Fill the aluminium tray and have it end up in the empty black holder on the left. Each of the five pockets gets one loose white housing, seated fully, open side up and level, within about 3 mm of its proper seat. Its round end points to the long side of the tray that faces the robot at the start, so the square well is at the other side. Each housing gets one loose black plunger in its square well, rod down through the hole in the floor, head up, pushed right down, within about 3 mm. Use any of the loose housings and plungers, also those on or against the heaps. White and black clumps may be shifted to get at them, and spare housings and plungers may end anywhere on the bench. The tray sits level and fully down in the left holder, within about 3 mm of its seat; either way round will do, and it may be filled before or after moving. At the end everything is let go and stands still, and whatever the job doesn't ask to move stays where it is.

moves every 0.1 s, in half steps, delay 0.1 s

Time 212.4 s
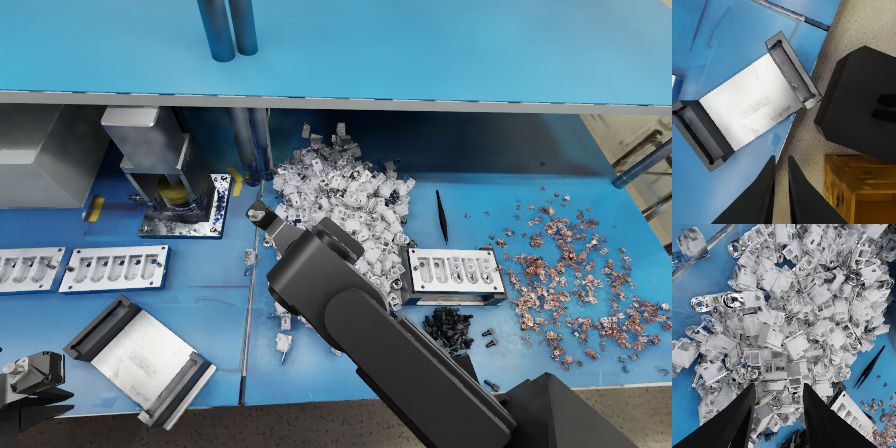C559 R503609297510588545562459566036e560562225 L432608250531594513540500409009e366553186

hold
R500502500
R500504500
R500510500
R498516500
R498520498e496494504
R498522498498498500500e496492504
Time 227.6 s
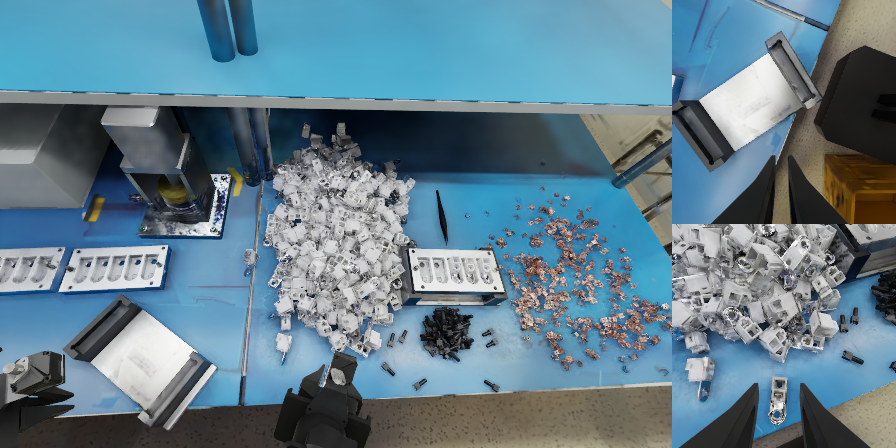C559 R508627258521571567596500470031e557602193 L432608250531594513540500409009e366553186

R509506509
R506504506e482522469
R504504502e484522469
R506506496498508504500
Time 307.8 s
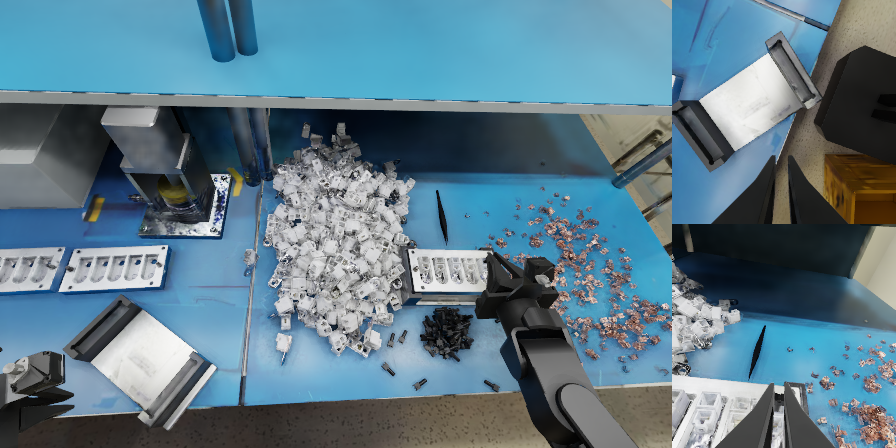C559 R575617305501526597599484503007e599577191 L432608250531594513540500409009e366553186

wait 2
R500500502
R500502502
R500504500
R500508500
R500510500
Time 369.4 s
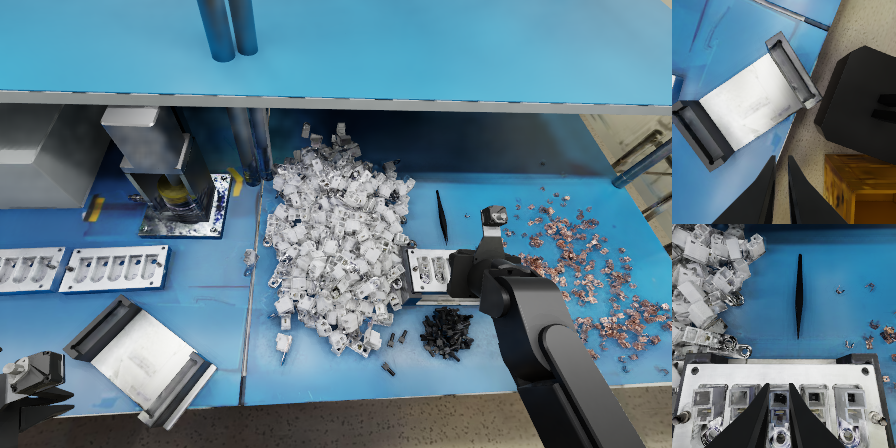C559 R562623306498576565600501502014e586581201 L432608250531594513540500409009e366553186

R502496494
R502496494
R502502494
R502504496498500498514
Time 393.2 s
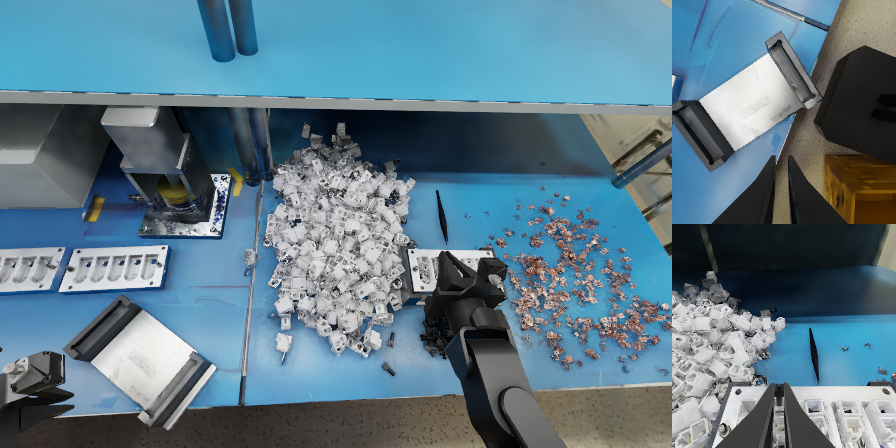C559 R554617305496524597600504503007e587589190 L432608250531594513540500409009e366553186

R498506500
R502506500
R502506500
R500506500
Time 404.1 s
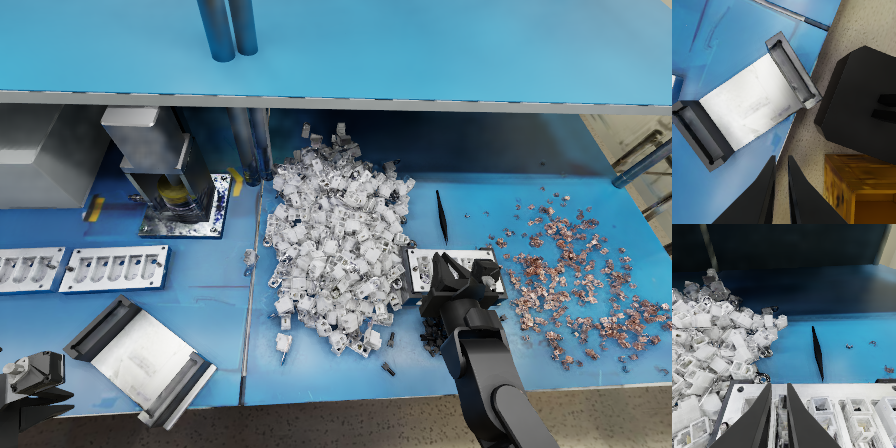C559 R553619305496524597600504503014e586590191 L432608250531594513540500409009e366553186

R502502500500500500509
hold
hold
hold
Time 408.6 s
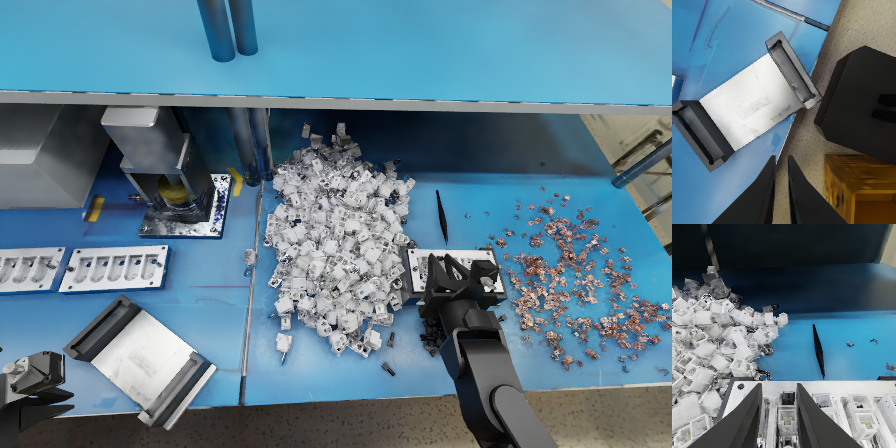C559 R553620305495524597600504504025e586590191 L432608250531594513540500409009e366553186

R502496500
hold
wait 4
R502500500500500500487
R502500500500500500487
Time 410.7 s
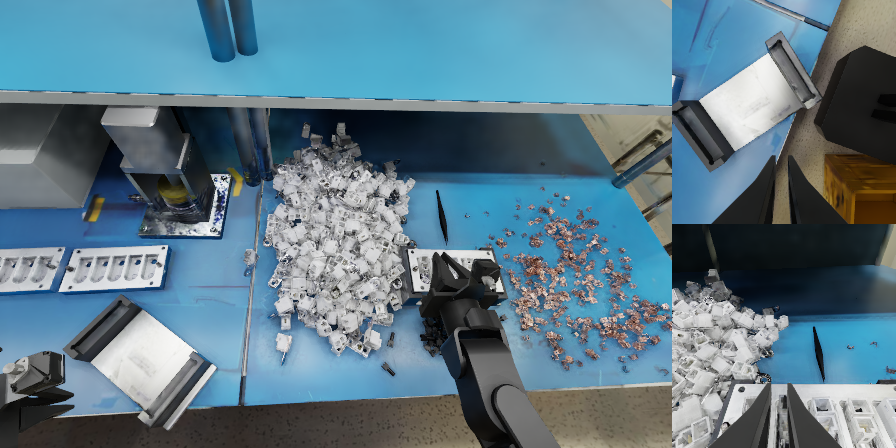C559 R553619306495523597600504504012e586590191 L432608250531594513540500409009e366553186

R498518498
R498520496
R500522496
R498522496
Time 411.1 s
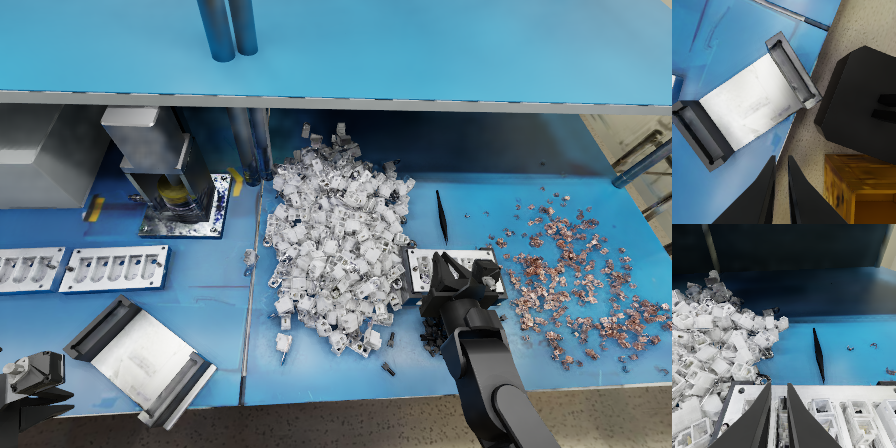C559 R553619306495523597600504504012e586590191 L432608250531594513540500409009e366553186

R500524496
R500522496
R500522498
R498520498
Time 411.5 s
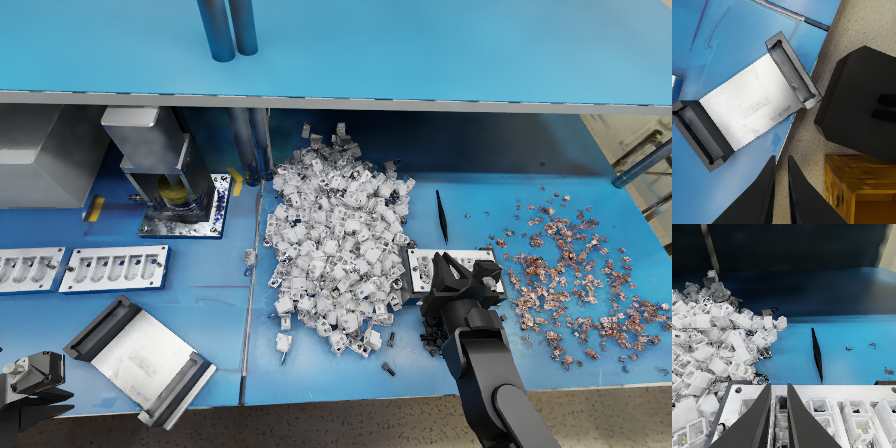C559 R554620306495523597600504504012e586590191 L432608250531594513540500409009e366553186

R498520496
R498522496
R498520496
R496518496
R496516496
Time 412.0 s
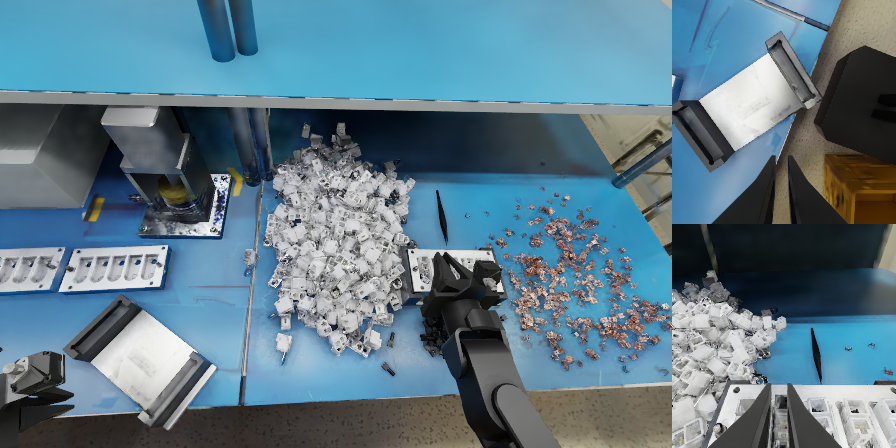C559 R554620306495522597600503504012e586590191 L432608250531594513540500409009e366553186

R500500500500500500500
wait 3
R498502500
hold
R496502500
R496502500
R494502500
R492502499
R492504499
R492506497
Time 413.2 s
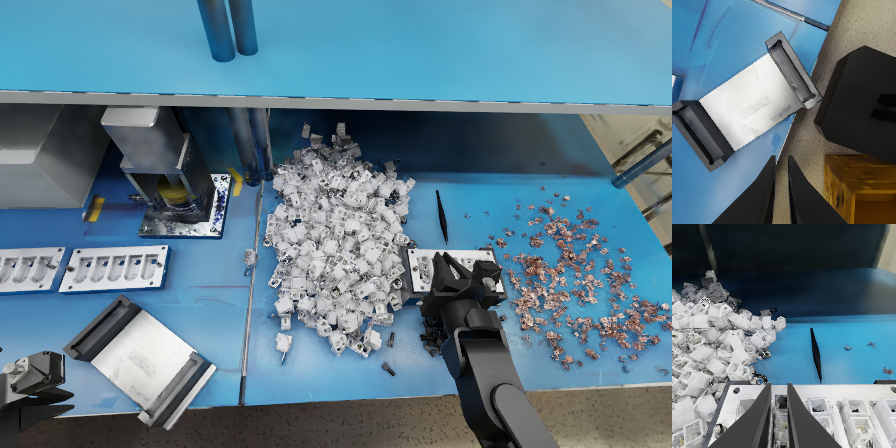C559 R554620306496522597600504503012e586590191 L432608250531594513540500409009e366553186

R490506497
R490506497
R490508497
R488508497
R488508497
R488508495
R488508495
R488508495
R488508495
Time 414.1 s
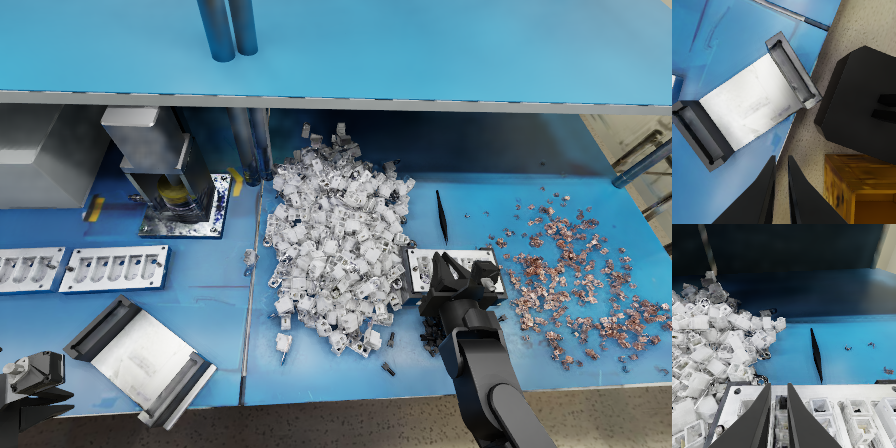C559 R554620306497522598600504503012e585590191 L432608250531594513540500409009e366553186

R488508495
R488508495
R488508495
R488508495
R488508495
R488508495
R488508495
R486508495
R484508495
R482506495
R480508495
R478506495
R476506492
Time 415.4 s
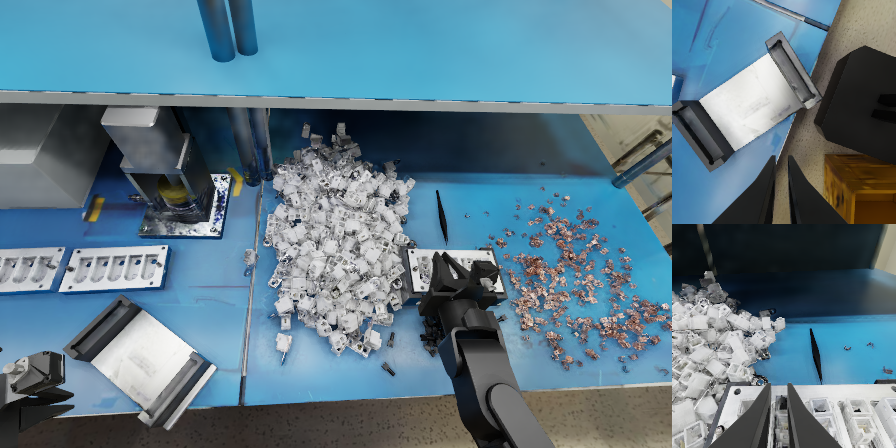C559 R554620306497521598600503502012e585590191 L432608250531594513540500409009e366553186

R474506492
R472506492
R472506492
R472506492
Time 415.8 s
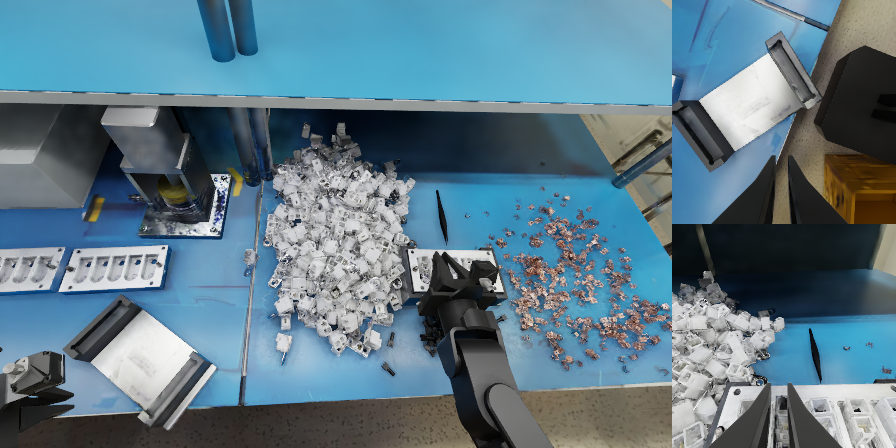C559 R554620306498521598600503501012e585590191 L432608250531594513540500409009e366553186

R472506492498494502500
R472506492498494502500
R472506492
R472506492
R472506492
R472506492
R472506492
R472506492
R472506492
R476504492
R476502492
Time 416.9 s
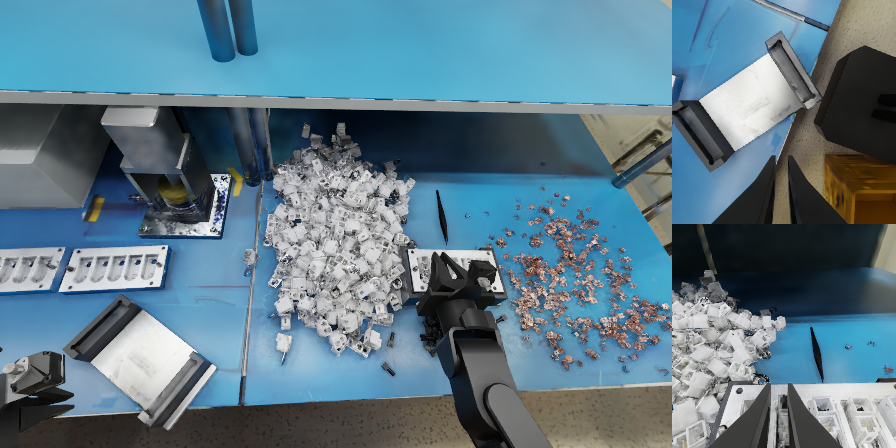C559 R553620306498522597600503502012e584591191 L432608250531594513540500409009e366553186

R476502492
R480502493
R482502493
R488502493
R492502493
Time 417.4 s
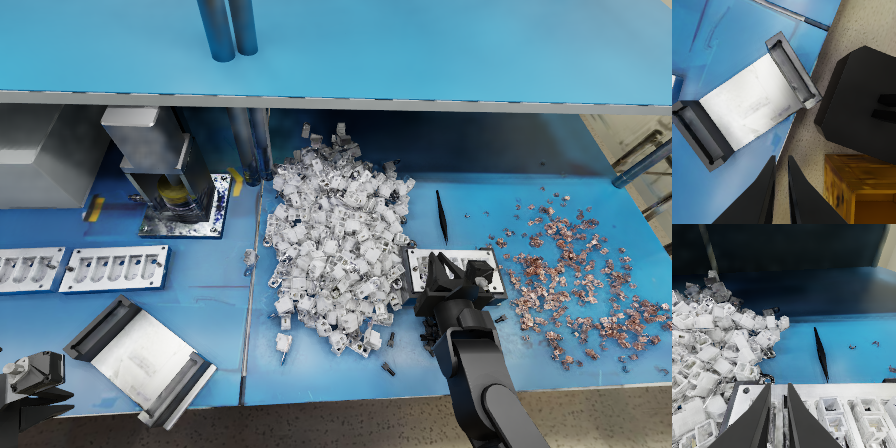C559 R552620306497522597600504502012e584591191 L432608250531594513540500409009e366553186

R492502493
R492500495
R494500496
R498500496
hold
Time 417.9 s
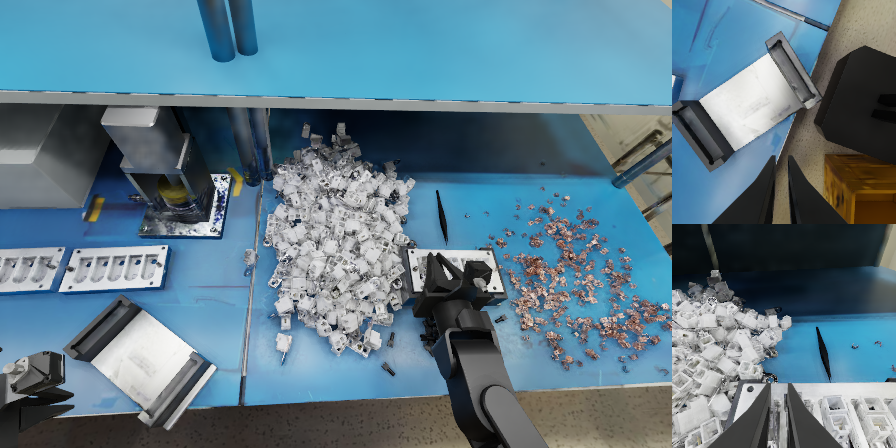C559 R551620305496523597600504503012e584591191 L432608250531594513540500409009e366553186

hold
hold
hold
hold
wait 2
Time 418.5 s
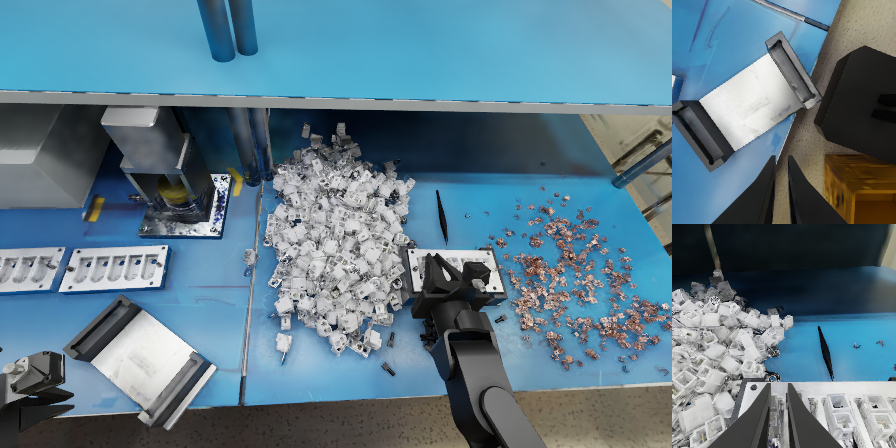C559 R549620305495523597600504505012e584591191 L432608250531594513540500409009e366553186

R508496503
R506496502
R506496502
R506496502
R506494502
R508492503
R508490503
R510488503
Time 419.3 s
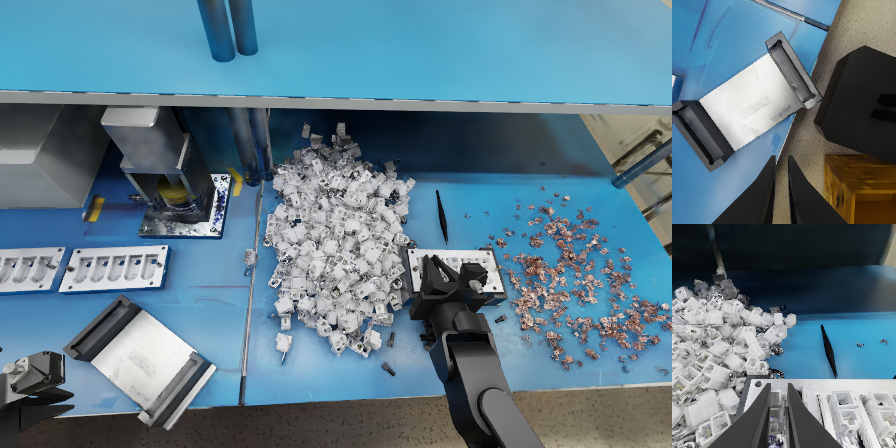C559 R549620305494523597600504505012e584591191 L432608250531594513540500409009e366553186

R512486505
R514482505
R516480505
R518476505
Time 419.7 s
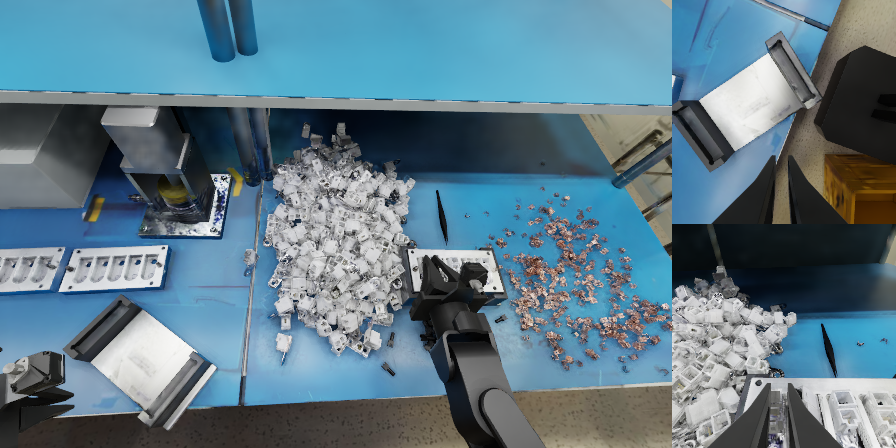C559 R549620304494524597600504505012e585591191 L432608250531594513540500409009e366553186

R518474505
R522476507504502500508
R524478508504502500508
R528478508504502500507
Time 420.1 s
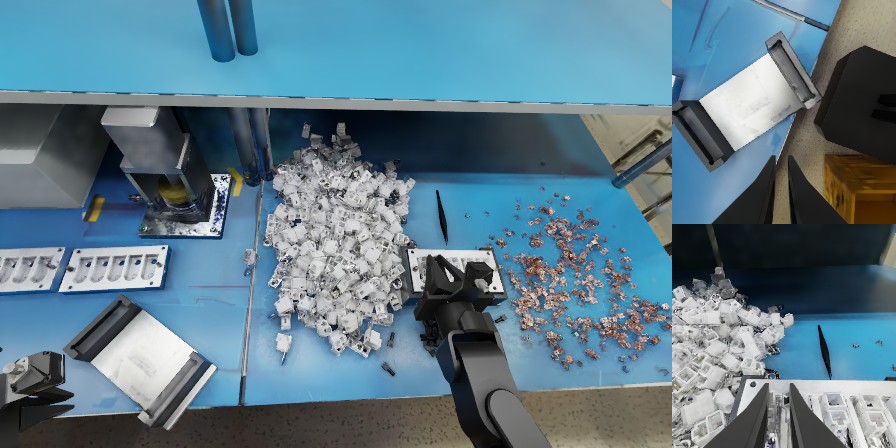C559 R551619304494524597600503505019e586590191 L432608250531594513540500409009e366553186

R532478508
R528480508
R524482508
R520482507
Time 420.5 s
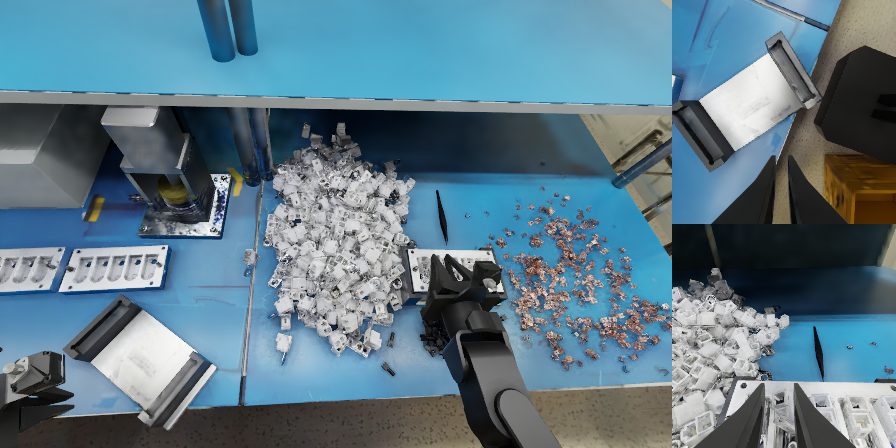C559 R553619304494524597600503505021e587589190 L432608250531594513540500409009e366553186

R522482507
R520482507
R516484507
R516484507
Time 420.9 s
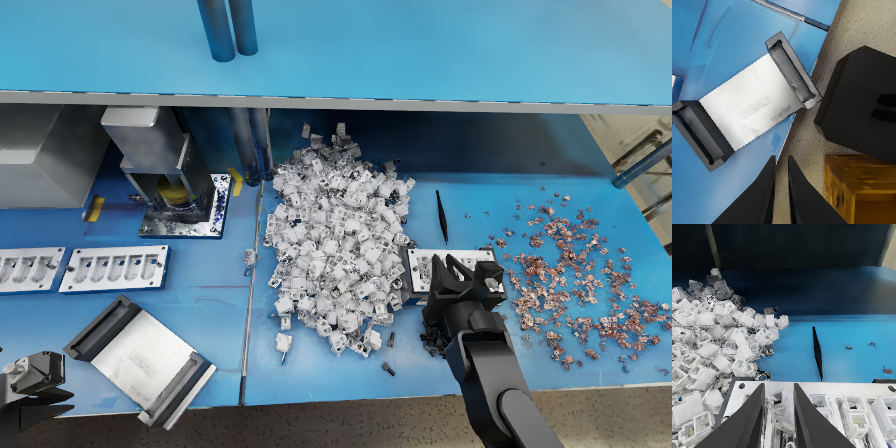C559 R554618304494524597600503505021e588589190 L432608250531594513540500409009e366553186

R512486507
R508490505
R502492504
R502494504
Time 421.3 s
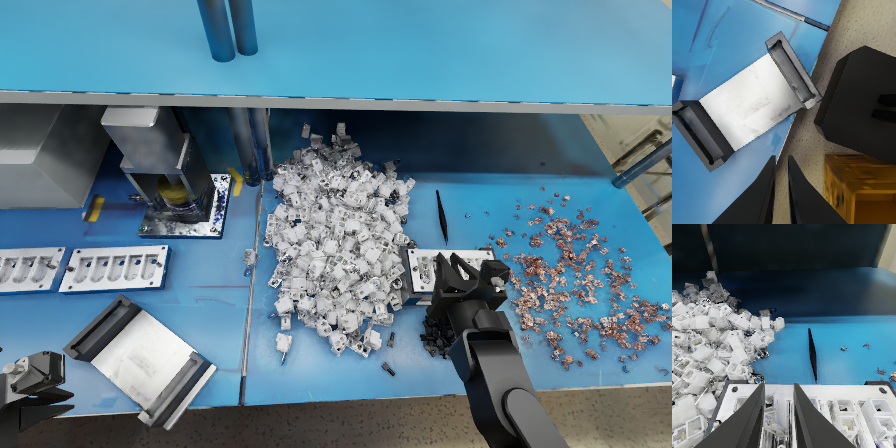C559 R555618305495524597600503504021e588589190 L432608250531594513540500409009e366553186

R502494504
R502496502
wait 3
R500500502494500500500
R500502502490502499500
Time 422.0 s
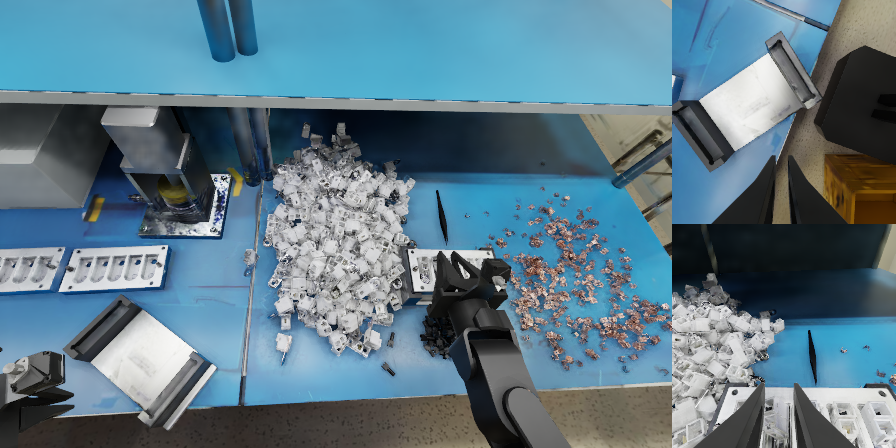C559 R556618305495525597600503504021e588588191 L432608250531594513540500409009e366553186

R496498504480502497500
R488500501472500496500
R484490505472496496505
R480496503468496496505
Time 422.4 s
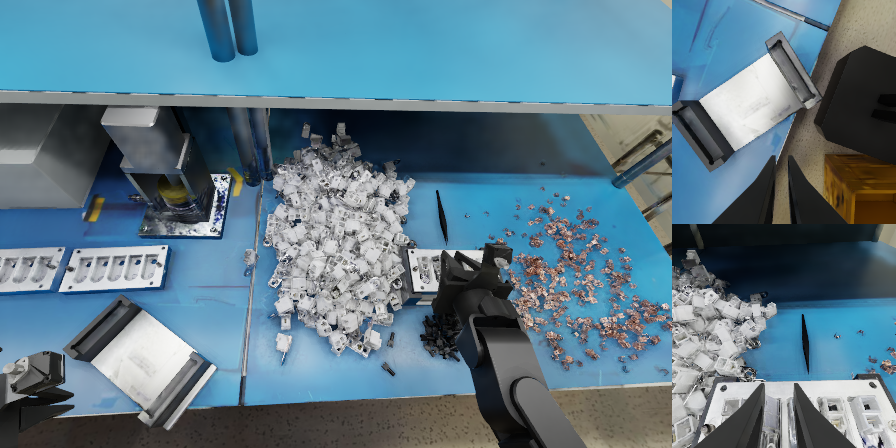C559 R557618306498544590600503501023e589585194 L432608250531594513540500409009e366553186

R482502503466498496505
R480506503466496498500
R484510503468496498500
R492518503466500496500
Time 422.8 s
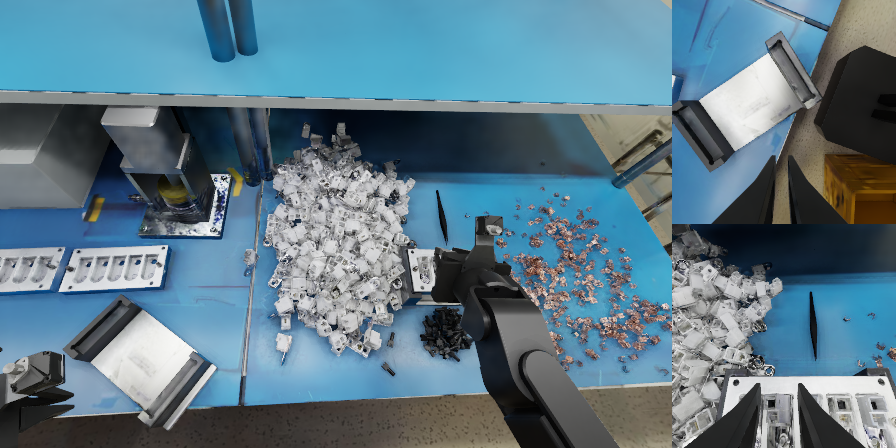C559 R555617306497562579600502501027e588580199 L432608250531594513540500409009e366553186

R492524501474500496500
R490520501482498499500
R482524495488498499500
R482520497
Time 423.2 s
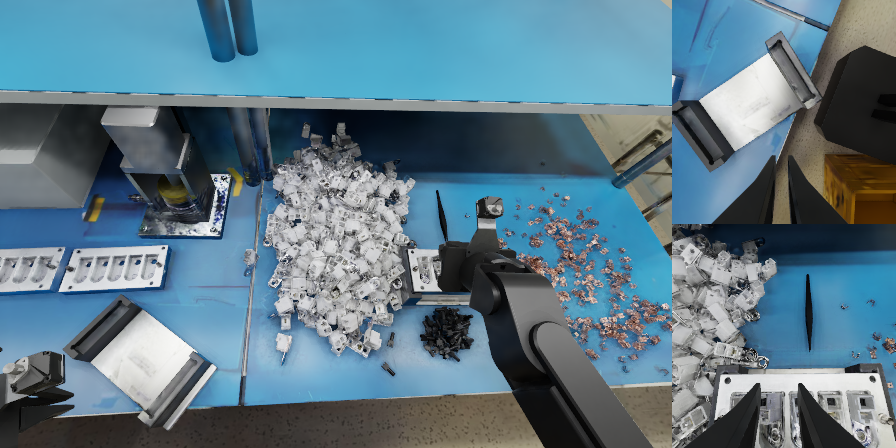C559 R557617307499573569600501500027e588576204 L432608250531594513540500409009e366553186

R478518497
R478518497
R478518497
R484514497
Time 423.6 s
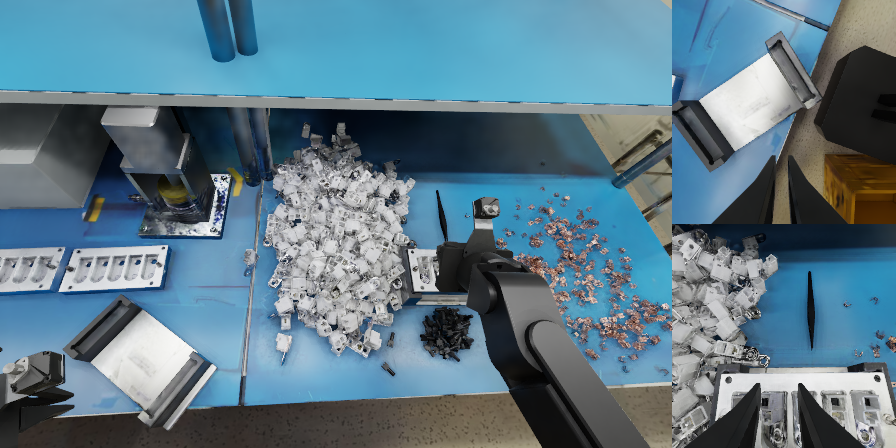C559 R555619307498573568600501501027e587576204 L432608250531594513540500409009e366553186

R496508498
R502506498
hold
hold
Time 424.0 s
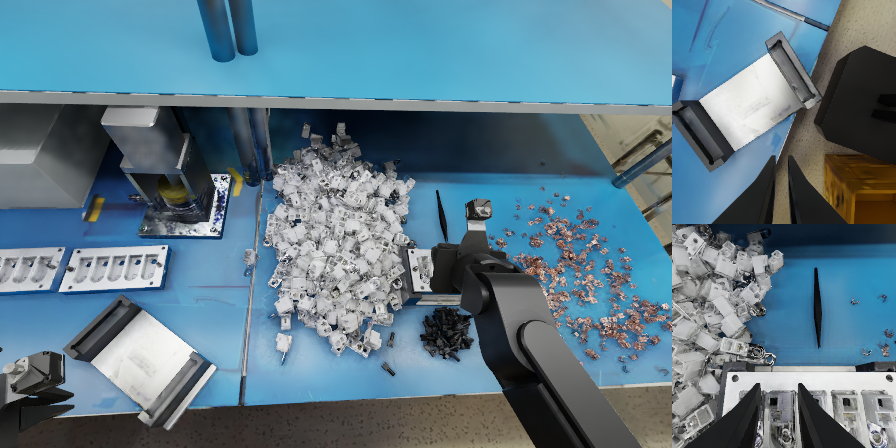C559 R554620307499574568600501501027e586576205 L432608250531594513540500409009e366553186

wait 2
R500504498
R498506498
R498508498
R498512498
R498514496
R498516494
R498516494
R498516494
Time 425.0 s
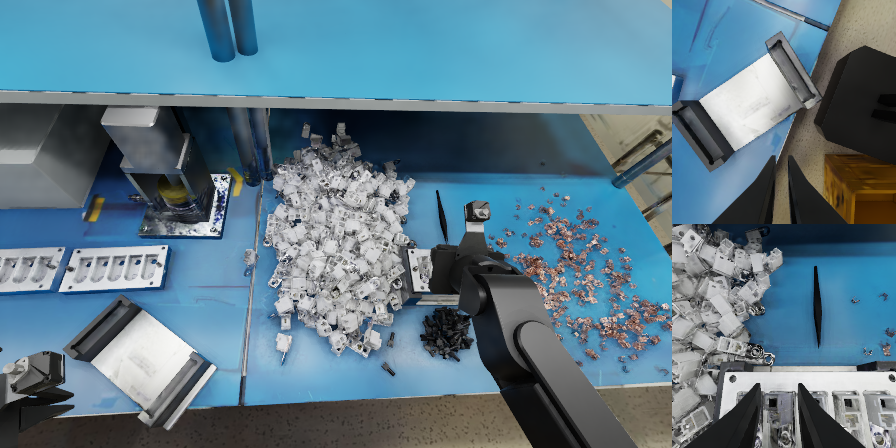C559 R554621307499574568600501501027e586576205 L432608250531594513540500409009e366553186

R498516496
R498516496
R498514496
R498512494
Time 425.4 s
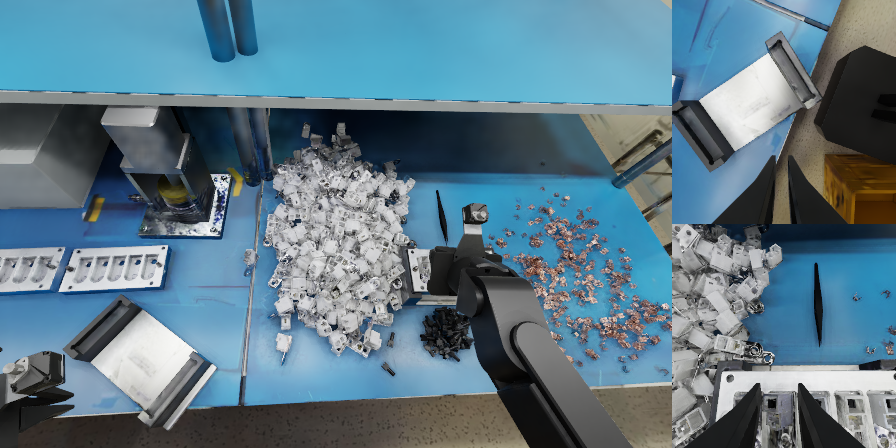C559 R554622307499574568600501501027e586577204 L432608250531594513540500409009e366553186

R498510494
R498508496
R498508496
R498508496
R498508496
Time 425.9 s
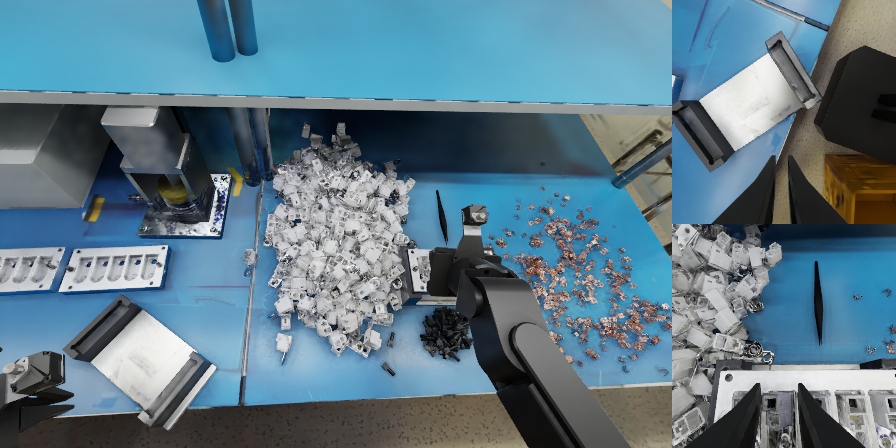C559 R554623307499573568600501501027e586577204 L432608250531594513540500409009e366553186

R498506496
R498506496
R500500500
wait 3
R504500500
R506498500
R508500501
R510500499
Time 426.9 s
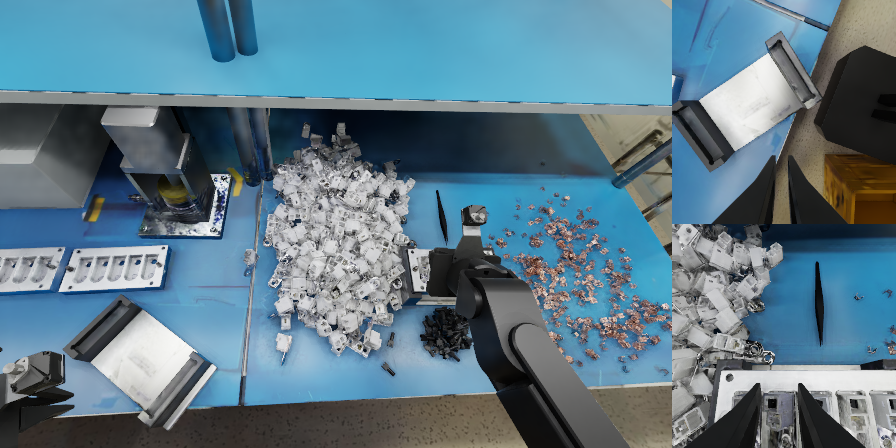C559 R554623307499573568600501501027e586577204 L432608250531594513540500409009e366553186

R510500499500502500495
R512500499500502500495
R512498499500502500494
R514492501
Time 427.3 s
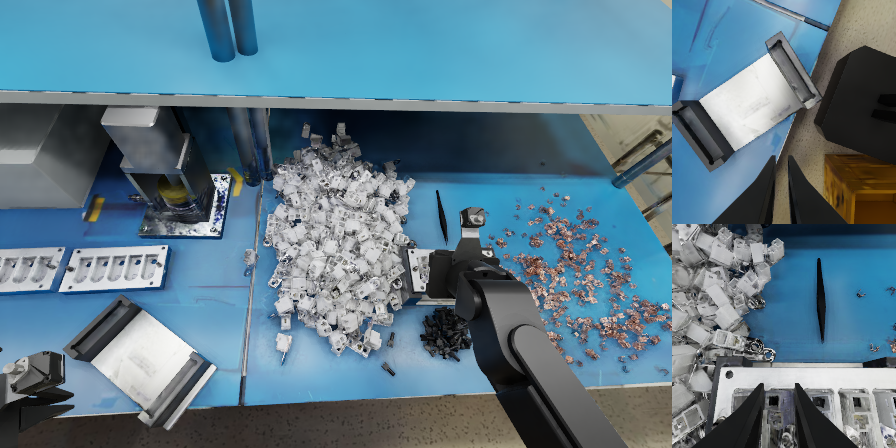C559 R554624306498574567600501502022e586577204 L432608250531594513540500409009e366553186

R514490503
R514490503
R514490503
R516490503
R510490503
R510490503
R508492503
R508492503
R508492501
R508492501
R510494501
R510496503
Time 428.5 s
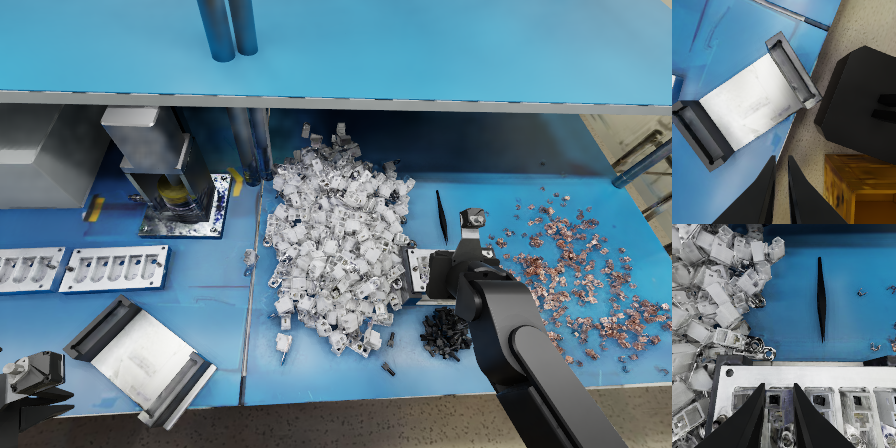C559 R554624306498574567600501502021e586577204 L432608250531594513540500409009e366553186

R508496503
R506494502
R506496502
R506498502
R504498500
R504500500
R504500500
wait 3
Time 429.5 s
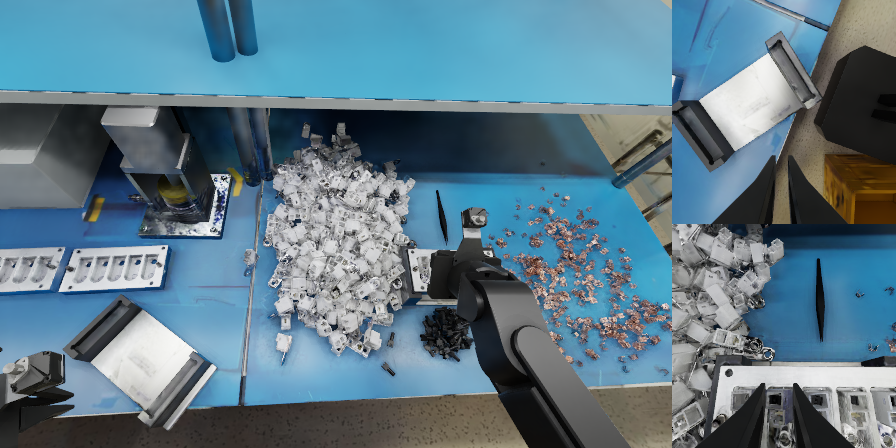C559 R554623306498574568600501502020e586577204 L432608250531594513540500409009e366553186

R502498500
R492496501
R484496503
R486496503
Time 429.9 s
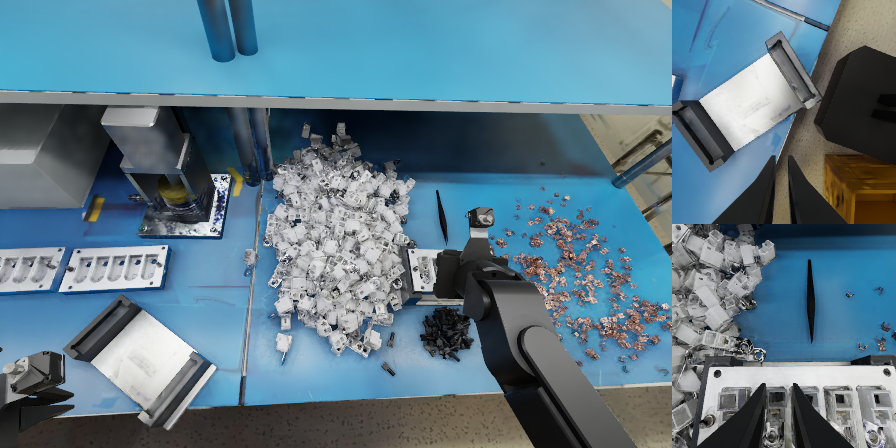C559 R557623306500574568600500500020e587577203 L432608250531594513540500409009e366553186

R486494503
R486492503
R486492503
R486490503
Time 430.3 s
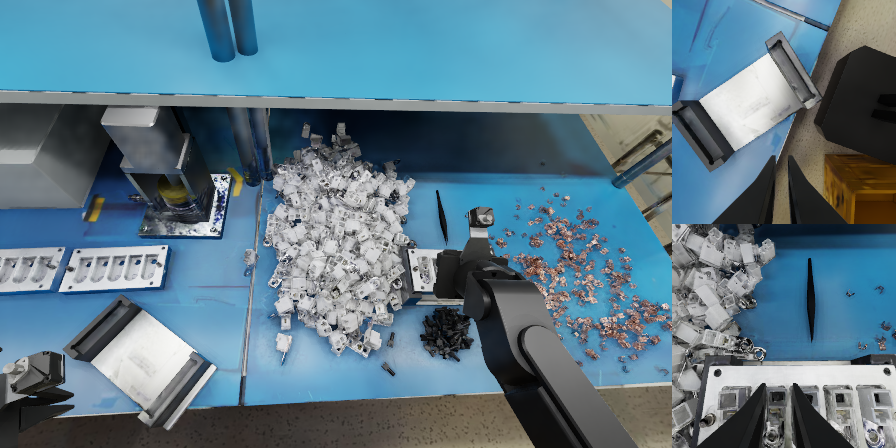C559 R557623306500574567600500500020e587577203 L432608250531594513540500409009e366553186

R486488503
R486490503
R488490503
R488490503
R488490505
R488490503
R488492503
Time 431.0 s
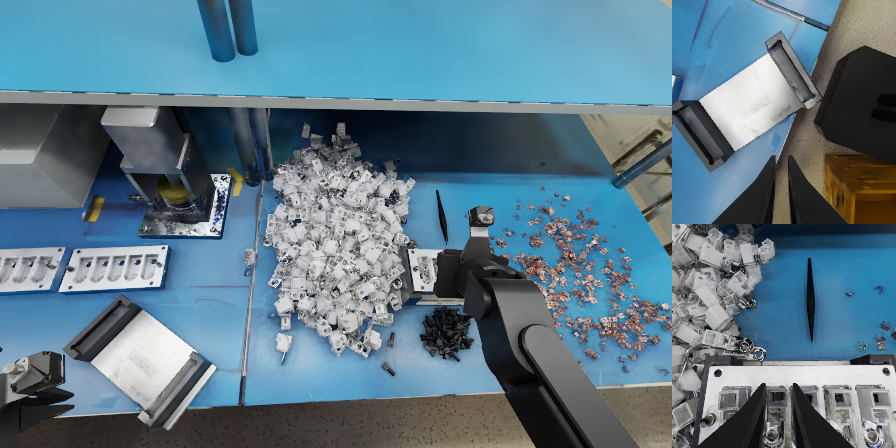C559 R557622306500574567600500500020e587577204 L432608250531594513540500409009e366553186

R488496501
R492498501
R492500499
R494500500
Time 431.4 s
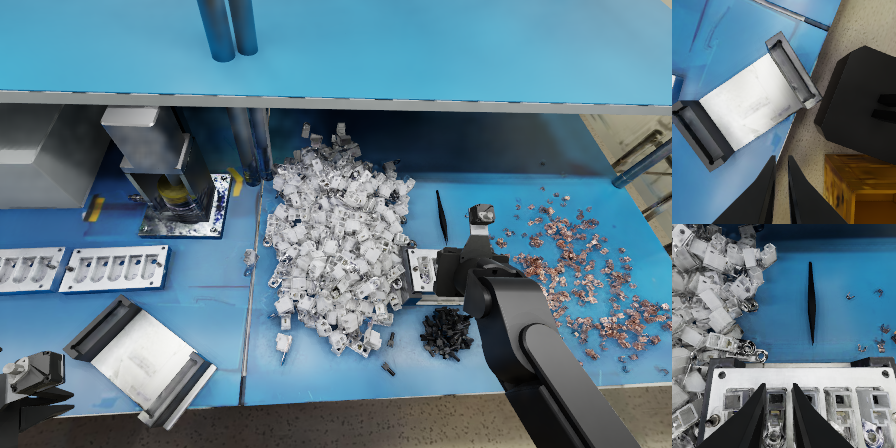C559 R556622306499574567600500501020e587576204 L432608250531594513540500409009e366553186

R494500500
hold
hold
hold
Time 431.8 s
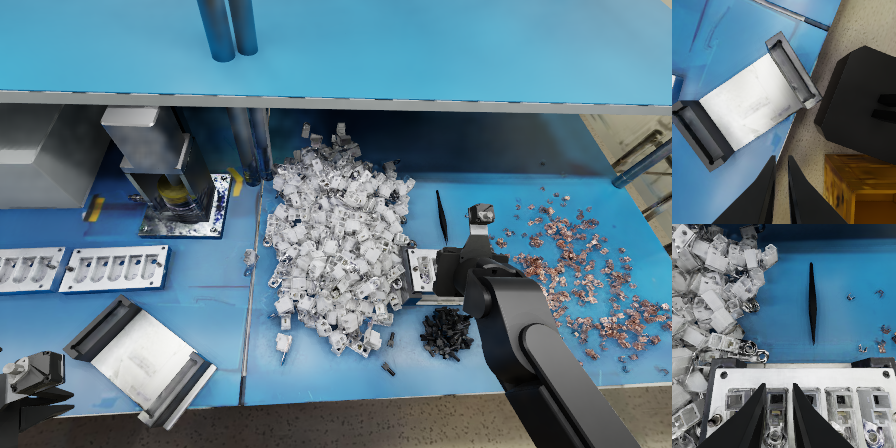C559 R556621306499574568600500501020e587576204 L432608250531594513540500409009e366553186

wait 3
R496504498
R494508498
R494510498
R494512496
R494514496
R494514498
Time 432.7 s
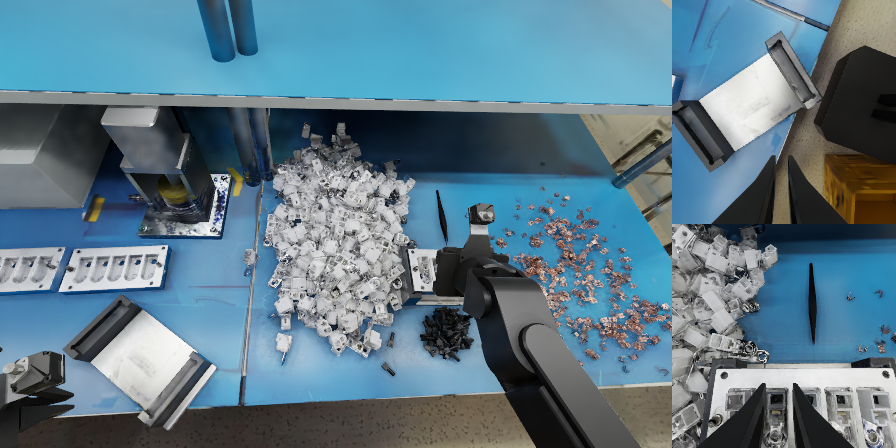C559 R556621306499573568600500501020e587576204 L432608250531594513540500409009e366553186

R494516496
R494518496
R494518496
R494518496
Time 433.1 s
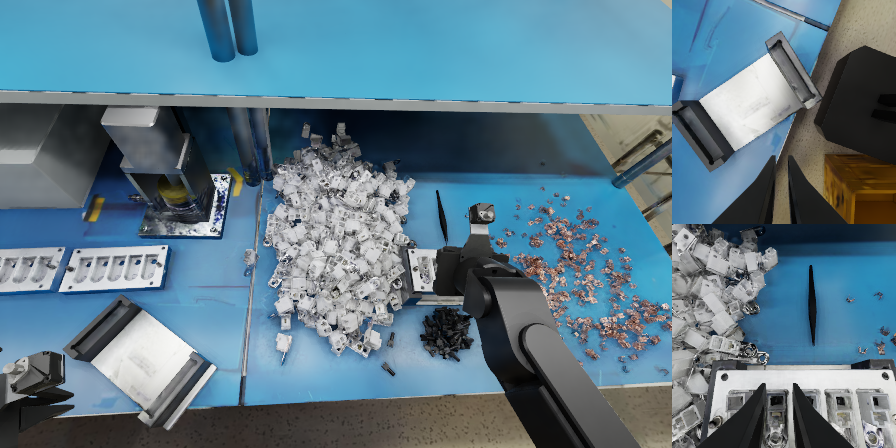C559 R556621307499573568600501501020e587577204 L432608250531594513540500409009e366553186

R494516496498500500491
R494516496498500500491
R498516494
R502514494
R504514494
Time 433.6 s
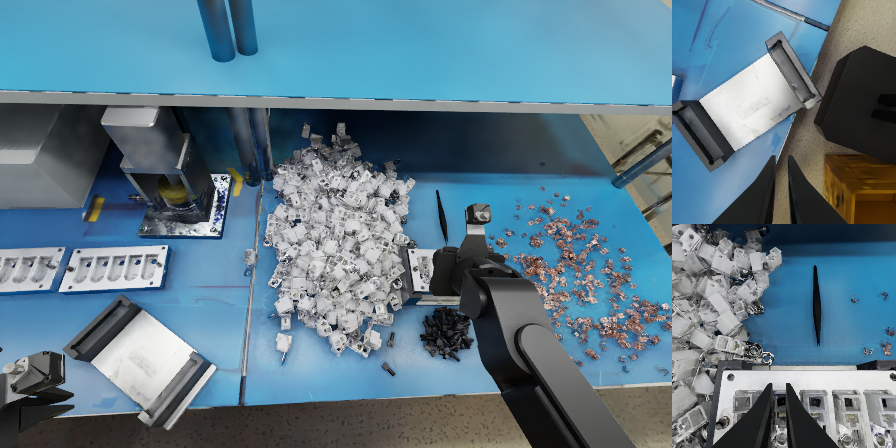C559 R555621307498573569600501501010e586577204 L432608250531594513540500409009e366553186

R504512496
R502512494
R502510494
R500510494
R499510492
R501510492
R503510492
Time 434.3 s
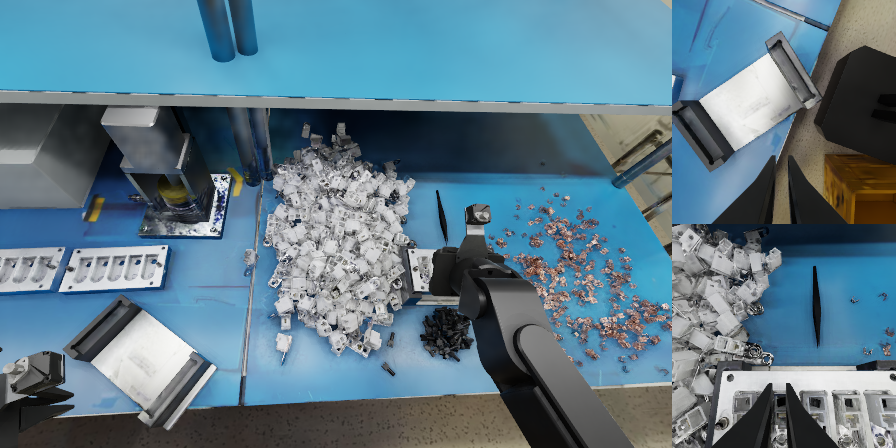C559 R555621307499572569600501501010e586577204 L432608250531594513540500409009e366553186

R503510490
R503510490
R503510490
R503510490
R501508490498500500512
R501510490498500500512
R505510492498500500508
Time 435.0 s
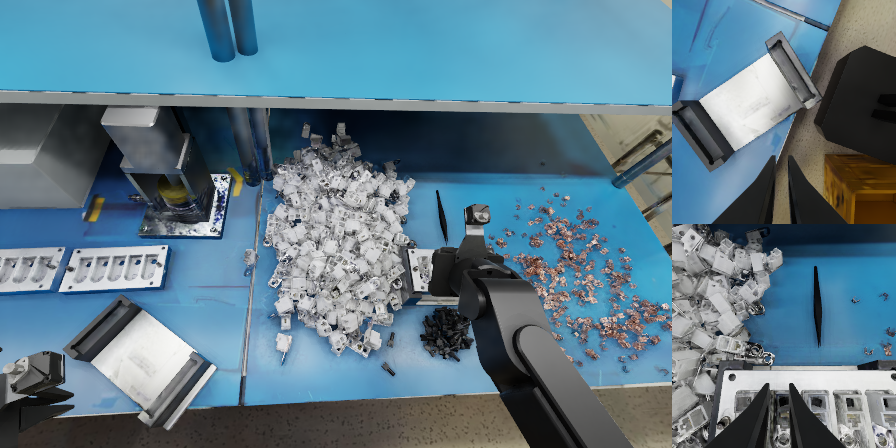C559 R554621306498572569600501501017e586577204 L432608250531594513540500409009e366553186

R507510492
R507510492
R509510493
R506508494
R507506492
R506502494
R507492490
R507482486
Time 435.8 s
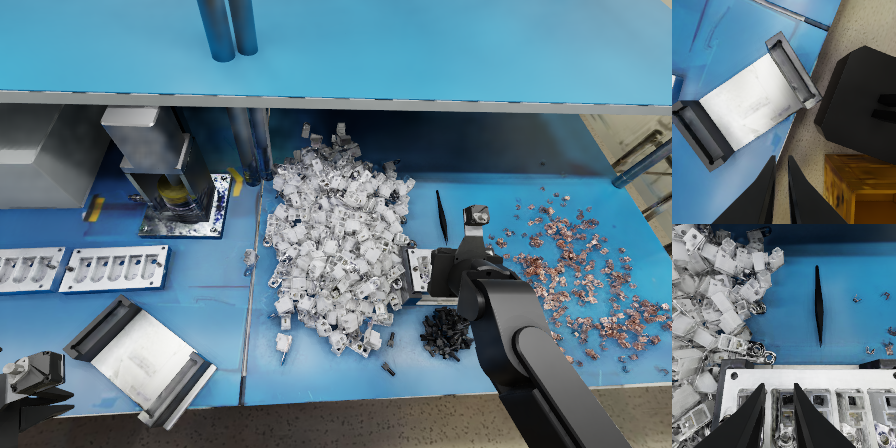C559 R554622306499573568600501501021e587578203 L432608250531594513540500409009e366553186

R504474472
R509470460
R510472447
R503460456506498500500
